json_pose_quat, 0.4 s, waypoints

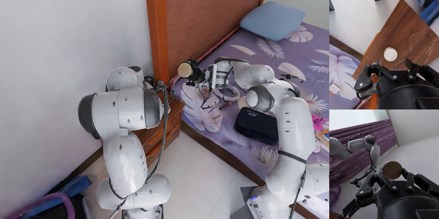R 552 56 395, -45 62 65, 76 -12 64, 73. L 508 308 113, 0 0 -100, 17 99 0, 89. Camera -208 215 1053, 62 -5 -79, -7 -100 0
{"right": {"position": [0.552, 0.056, 0.395], "rotation": [0.515, 0.009, -0.420, -0.747], "gripper": 0.073}, "left": {"position": [0.508, 0.308, 0.113], "rotation": [0.002, -0.085, -0.996, -0.001], "gripper": 0.089}}

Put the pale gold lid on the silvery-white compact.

{"right": {"rotation": [0.515, 0.008, -0.419, -0.748], "gripper": 0.033}, "left": {"position": [0.538, 0.238, 0.210], "rotation": [-0.101, -0.103, -0.986, 0.081]}}
